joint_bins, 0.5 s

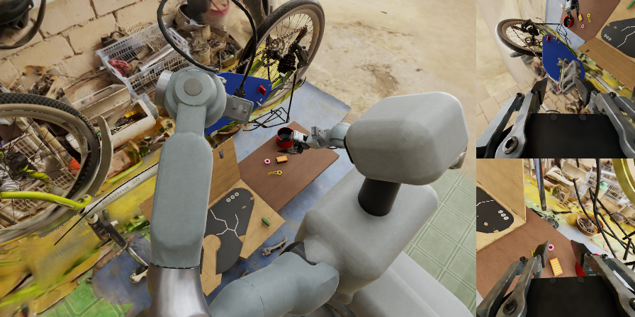R joints -81 32 20 109 25 -18 -15, 459 -261 286, 69 39 -61, 63 -74 24, 45. L joints -103 -37 91 -102 -41 -11 69, 423 99 876, 50 -50 -71, -31 67 -68, 54. Camera -18 423 1436, 41 -36 -84, -67 -74 0

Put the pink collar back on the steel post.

200 132 79 89 110 99 65 115 117 161 132 95 178 100 112 137
